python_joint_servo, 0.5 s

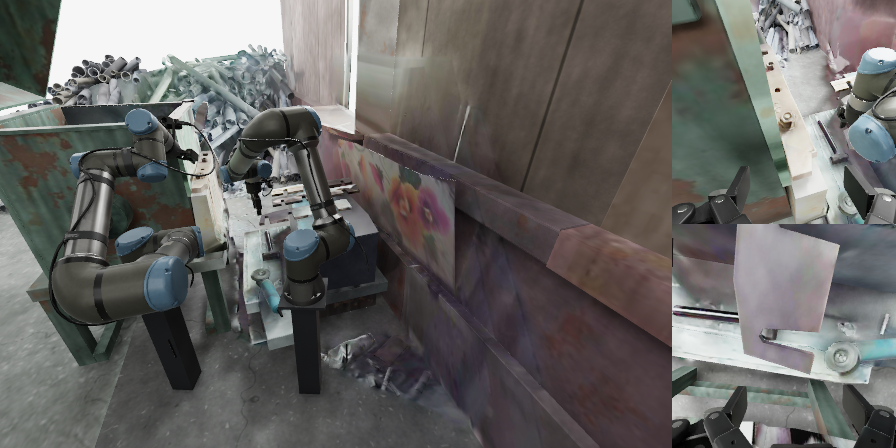R joints -48 -117 -99 -52 90 105, 548 31 50, 2 -1 -100, -89 -45 -1, 88. L joints -69 -18 -134 -66 83 13, 259 198 406, 80 15 -59, 11 -99 -10, 87. Camera -829 -426 742, 88 3 -48, 4 -100 0
right.servo_j([-0.837, -2.044, -1.726, -0.916, 1.570, 1.829])
right.gripper.move(0.088)
left.servo_j([-1.210, -0.316, -2.331, -1.146, 1.450, 0.230])
left.gripper.move(0.087)

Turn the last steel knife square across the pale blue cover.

right.servo_j([-0.827, -2.104, -1.769, -0.811, 1.570, 1.840])
right.gripper.move(0.057)
